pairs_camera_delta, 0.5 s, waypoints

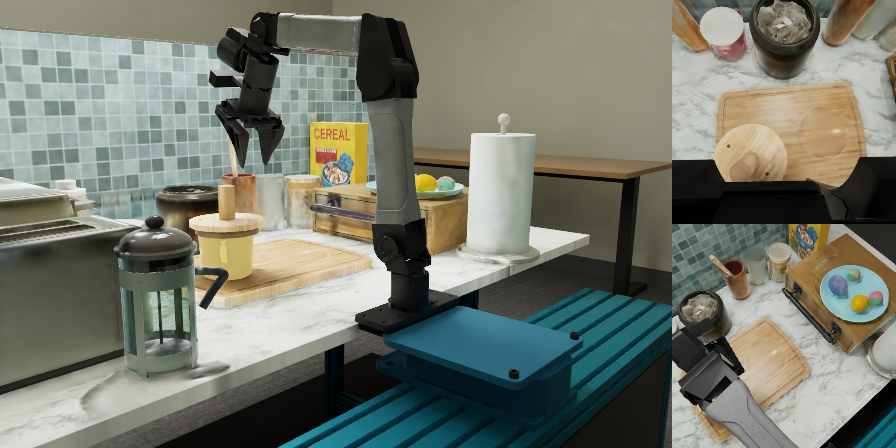R -158 -123 1185, -27 78 56, 77 -16 61, 50. Camera 347, 0 -98 -19

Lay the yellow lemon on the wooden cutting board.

position x=+168 y=-49 z=+119 rotation rx=+6.7 ry=+30.8 rz=+8.9 grip=+23
